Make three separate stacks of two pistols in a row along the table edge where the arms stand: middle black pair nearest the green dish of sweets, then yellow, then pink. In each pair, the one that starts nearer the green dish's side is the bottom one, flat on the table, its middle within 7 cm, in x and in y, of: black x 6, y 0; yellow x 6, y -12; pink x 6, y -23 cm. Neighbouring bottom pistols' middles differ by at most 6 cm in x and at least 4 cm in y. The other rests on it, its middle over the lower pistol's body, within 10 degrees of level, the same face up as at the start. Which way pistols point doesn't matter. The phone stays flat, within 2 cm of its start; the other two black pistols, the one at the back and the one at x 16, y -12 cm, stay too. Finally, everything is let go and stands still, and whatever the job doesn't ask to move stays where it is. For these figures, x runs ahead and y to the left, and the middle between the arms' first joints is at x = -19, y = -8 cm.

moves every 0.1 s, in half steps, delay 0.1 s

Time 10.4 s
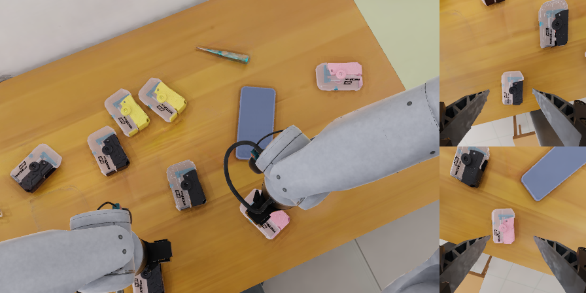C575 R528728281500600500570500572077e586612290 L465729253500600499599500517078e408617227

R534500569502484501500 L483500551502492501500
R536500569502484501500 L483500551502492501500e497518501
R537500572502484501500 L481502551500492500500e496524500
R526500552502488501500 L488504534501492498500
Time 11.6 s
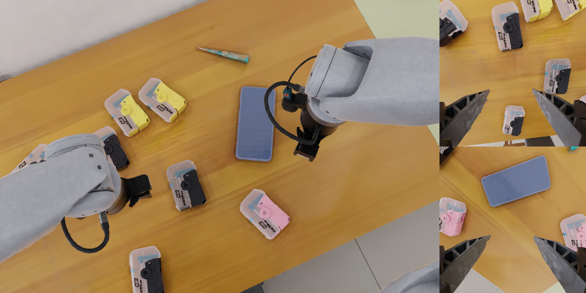C575 R546729314499600499537501593077e593608286 L455729279500600500595500532078e409623230

R527500555503488497500 L487502536500494500500e501530503
R532500559503480499500e471488512 L487504542499492497500
R538500570503480499500 L483502551500490500500
R529500551501486498500 L490502535
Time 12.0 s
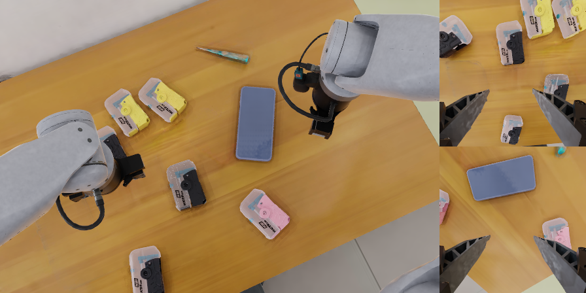C575 R551729325499600500526501597077e589607288 L452729287500600500593500537078e410627232

R529502551501486498500 L490502535500496500500e506530507
R534504558501480498500 L487504542500494500500e508538508
R539502566503480497500 L487506547501490498500
R527502548503486497500 L490506535500494500500
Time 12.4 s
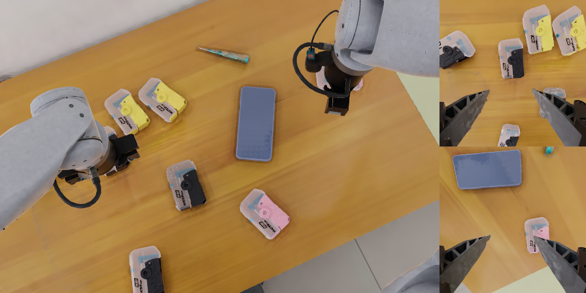C575 R557729336499600500513501599077e584607290 L449729295500600500591500541078e412631234

R522508540501488498500 L490508528500494500500
R518512534500488500500 L494510524e510530506
R518512534501490498500 L495512522500496500500e507536503
R513508525501492498500 L499512517
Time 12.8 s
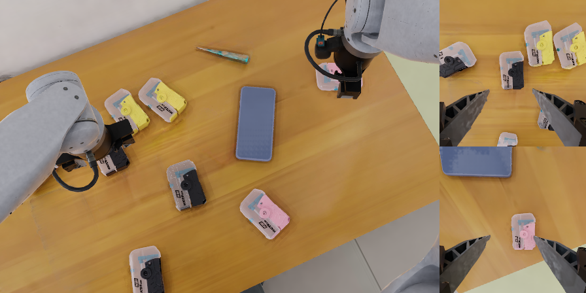C575 R562730343499600500505500600077e581610292 L447730301499600500590501544078e415635236

R510506522501492498500 L499508513
R508506518500492500500 L497506512500498500500
R505504515 L498506510
R505504513501496498500 L499506508e503524497
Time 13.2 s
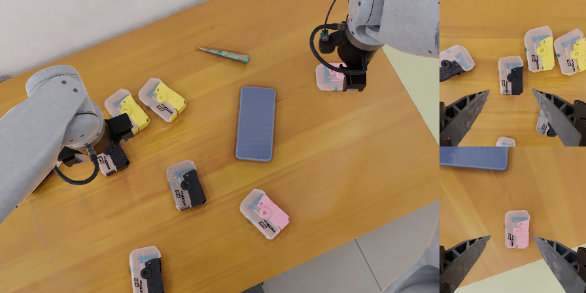C575 R564732347499600500500500600077e579613294 L446732303500600500589500546078e416638237

R505504515500494500500 L499504508500498500500e503528497
R503504514 L501506507
R504504512503496499500 L498506506
R501502507 L499504502
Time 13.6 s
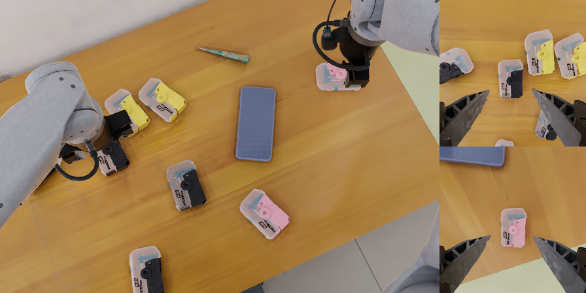C575 R565732349500600500498500600077e578615295 L446733305500600500588500547078e417641237

hold
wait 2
R501516503500502500500 L499518502
R503534499500506500500 L499536502499498497500
R502550496 L499552497
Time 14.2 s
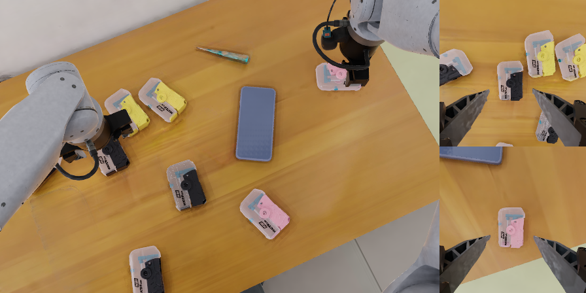C575 R565734350500600501498499600077e577617295 L446735306500600500588500547078e418643238

R502556496 L499558497
R502546496 L500546496e513534499
R500534496 L502532496e510528498
R498516499500502500460 L503516499500500500460
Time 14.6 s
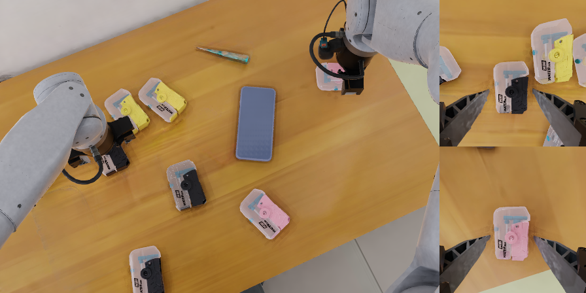C575 R566744350500600500499500600077e575623297 L445744306500600500588500547078e420648238

R498506499499502502460 L503504499500500500460
R499500502500502500460 L502500501500500500460
R499500502500500500460 L502500501500500500460
R498500499500500500460 L502500501500500500460
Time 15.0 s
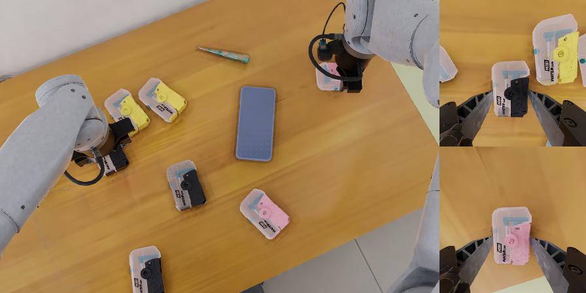C575 R566745350500600500500500600058e575624297 L445745306500600500588500547058e421649238

R498500499500500500460 L502500501500500500460
R498484499 L500484500
R498470499 L500470500
R498448499 L501448498
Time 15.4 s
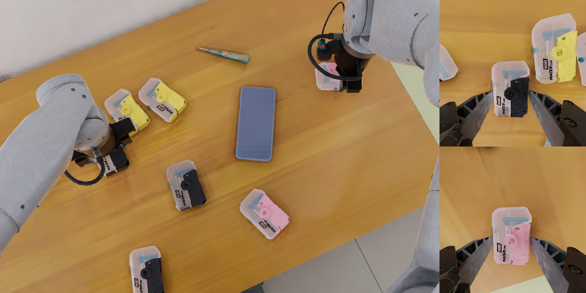C575 R565743350500600500499500600058e575623296 L446744305500600499588500547058e420648238

R500434496 L500434494
R488432482 L506434481
R479438467 L513440464e464482467
R482464475e529470482 L509466473e477496477
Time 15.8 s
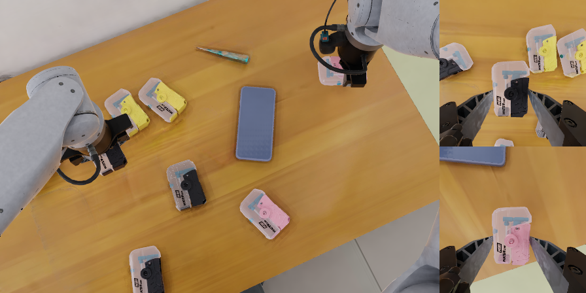C575 R564732347501600500500500600058e579614294 L447732302500600499588500547058e416643236

R494484493e519494491 L505488493
hold
hold
hold
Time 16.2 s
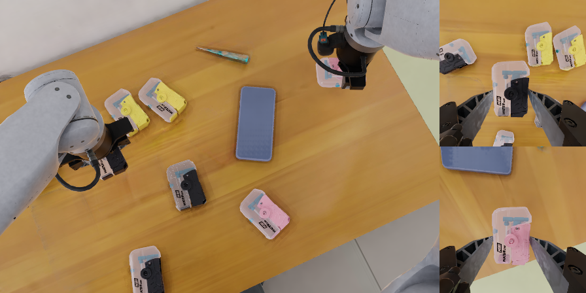C575 R563729345500600500500500600058e582610292 L448729300500600500588500547058e413643233

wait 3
R486500477500508500490 L507498479500504500490
R472498453500516500490 L513498458500508500490
R463496439499518502490 L518498447500510500490
R462494436499520502490 L518498442500510500490
R461494434498520504490 L520498441500510500490
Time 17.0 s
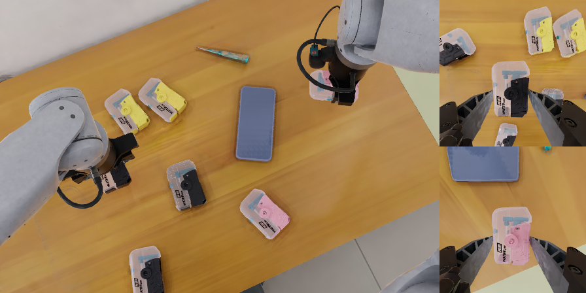C575 R558729335501600501512499599058e585608290 L451729292500600500590500543058e410643229

R470496453498514504490 L513498458500506500490
R472496453499514502490 L513498458500506500490
R467496445500518500490 L516498450499508502490
R461496434499518502490 L520498441497510501490e486486481
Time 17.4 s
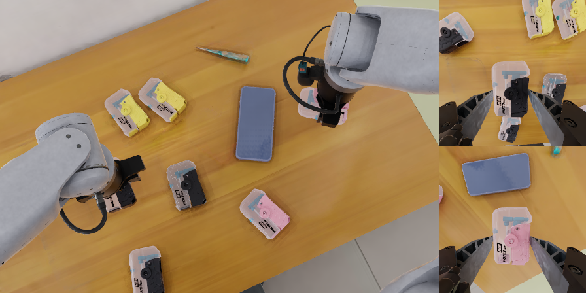C575 R552728325501600500524499597058e590607287 L454728283500600500592500538058e407642224

R472498453499514502490 L515500459498508499490e490484487
R471498451499514502490 L512498462500508500490
R467498443500518500490 L516496452502508501490
R462498430497518501490 L519496443500510500490
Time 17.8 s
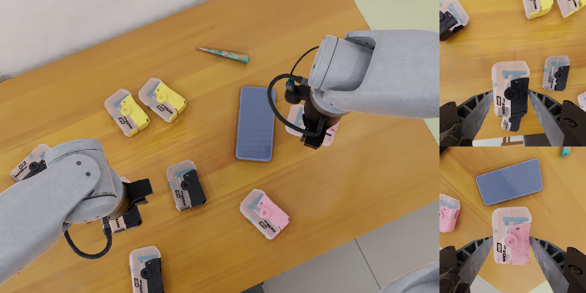C575 R546727315500600501536499593058e594608285 L457728274500600500595500533058e404640221

R473500450499512502490e490488502 L513498458500508500490
R475500451499514502490e480480507 L515500459500506500490
R473496445501518498490 L516500450500508500490e492486488
R464496435500518500490 L520500441498510499490e492484488
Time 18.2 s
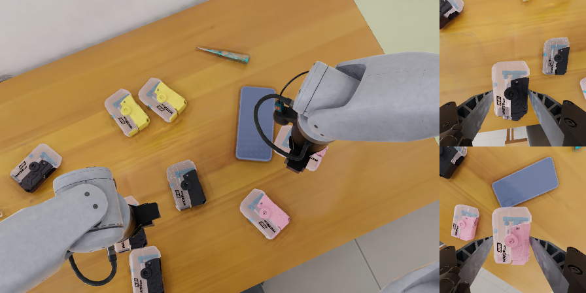C575 R540727303500600501548500588058e593608285 L461727264500600500596500527058e402640217

R472498453500510500490 L512498462500508500490
R474502452498510499490 L513502464500506500490
R469502444500518500490 L515508459500506500490
R464504431498518499490 L517510449498508499490
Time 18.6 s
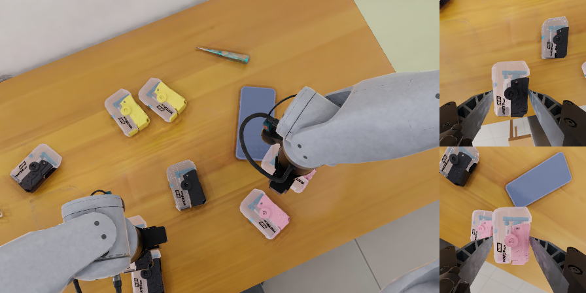C575 R533726293500600501559499581058e590608287 L464727256500600500597500522058e401638215

R477502451498510499490 L510508465498506499490
R478512454498510499490 L510516472500506500490e500496504
R472524447500518500490 L511526468e501500507
R478522450498512499490 L511522470499506502490
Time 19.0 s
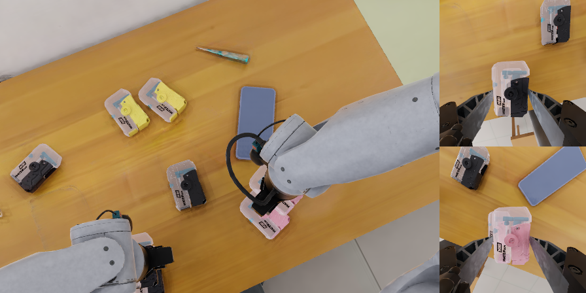C575 R527727283499600501568500573058e585609290 L466730249500600500598500519058e401639213

R488534462 L508526482
R488546476499502497490 L506534490
R496544483 L503532493
R501532492e490530509 L502524496
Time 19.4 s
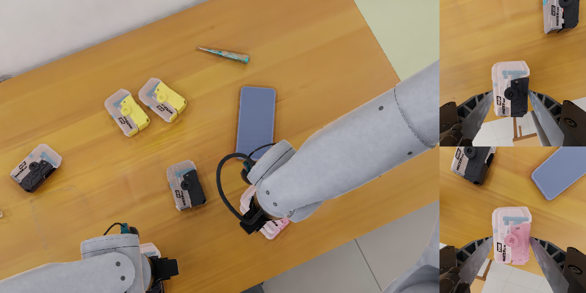C575 R524734277500600500571500570058e578614294 L467736246500600500599500516058e401641214

R501518498500500500514e501518503 L500512500498500499514
R503508497500502500512 L500504500498500499513
R502502501500502500509 L500502500500500500510
hold
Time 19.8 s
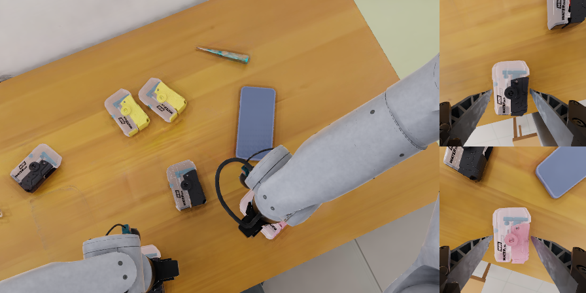C575 R524737276500600500571500570068e576617295 L467738245500600499599500517068e402642214

hold
hold
R503486499 L502486501
R503472499 L502470501
R497450503 L496448505
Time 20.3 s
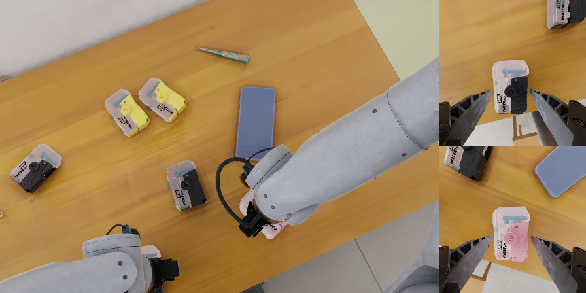C575 R524736276500600500571500570068e577616295 L467736245500600499599500517069e401641214

R493436506 L490436504
R474434520502498501510 L472434504502500501510
R459440531503498503510 L457440504502500501510
R470464524504500502506e499488497 L468466504502498501506
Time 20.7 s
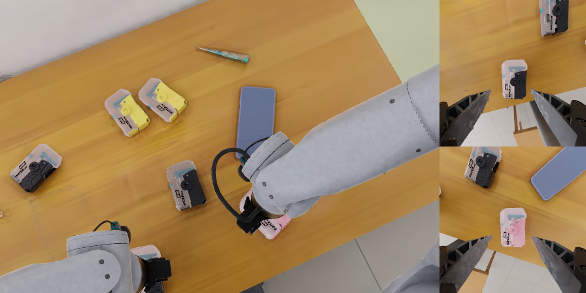C575 R522724277500600499571501570074e580609292 L464725245500600498599500516075e399635210

R488488512 L487488505
hold
hold
hold
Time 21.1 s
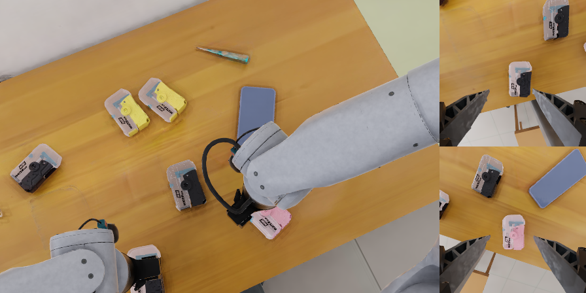C575 R519721280500600500571500570077e580608292 L461722245500600499599500517078e398633206

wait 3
R479502515501500503489 L474498504
R457506530501502503490 L451498508
R445508538504502502494 L431498515
R442508541 L425498514
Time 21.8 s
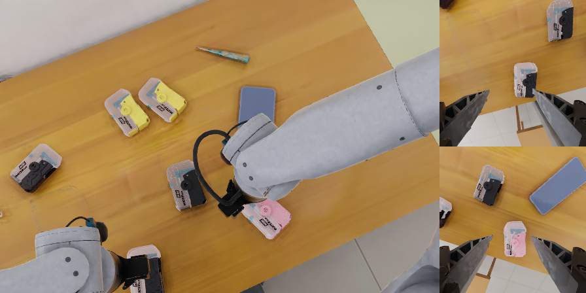C575 R514722284499600501572500569068e576609294 L455721246500600499599500515078e396632201

R438508539503502503500 L423498513
R459506526e472514510 L449500509
R459508526 L478500506
R449508535502502501500 L495502502
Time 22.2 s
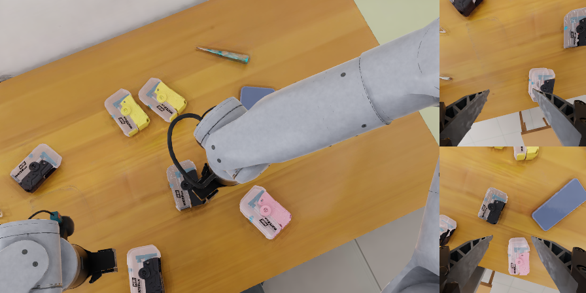C575 R504723291497600502573500568068e567610296 L444721248500600499599500517078e395630193

R437508541506502502500
R458506523
R458508523502502501500e474522506
R447508534501502503500e467528506
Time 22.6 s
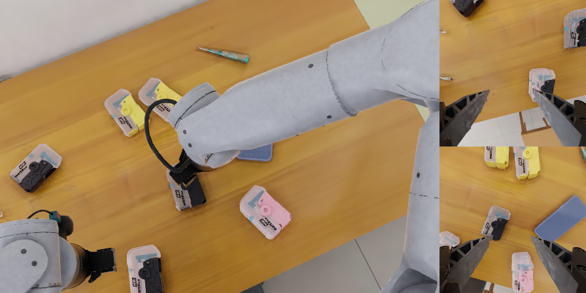C575 R494724298496600505575499567068e559613298 L444721248500600499599500517078e395630193

R438510539503502503500
R458508523
R458506522502502501500
R447508532501502503500
